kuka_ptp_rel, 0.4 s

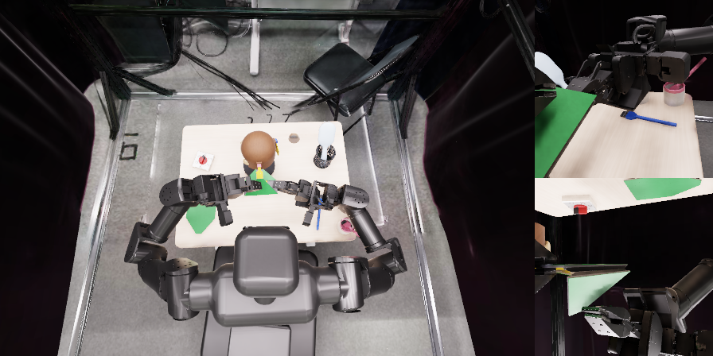R joints -2 -43 16 -108 41 -50 8, 373 -58 201, 28 96 0, 1 0 100, 2. L joints -21 41 -23 -127 -20 -31 -65, 352 13 262, 18 -84 -50, -1 51 -86, 0. Camera 25 1 1270, 33 -2 -94, -4 -100 1

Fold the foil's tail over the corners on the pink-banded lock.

R: GRIP(0.0)
L: PTP_REL {A1 -2.81, A2 -1.14, A3 -2.77, A4 5.70, A5 -1.47, A6 -2.97, A7 -0.10}
